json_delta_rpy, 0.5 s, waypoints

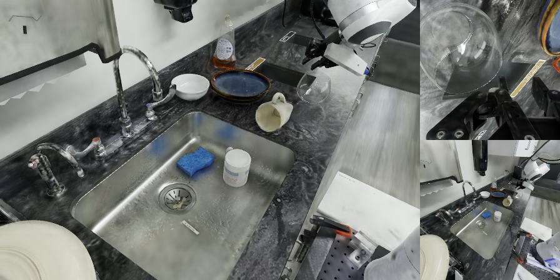R 456 -500 144, 58 -23 -78, 77 48 42, 35. Camera 202 447 554, 43 -62 -65, -79 -60 5

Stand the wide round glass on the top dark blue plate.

{"arm": {"position": {"x": 1.6, "y": -0.2, "z": -53.8}, "rotation": {"roll": -2.0, "pitch": 2.2, "yaw": 0.4}, "grip": 0.39}}
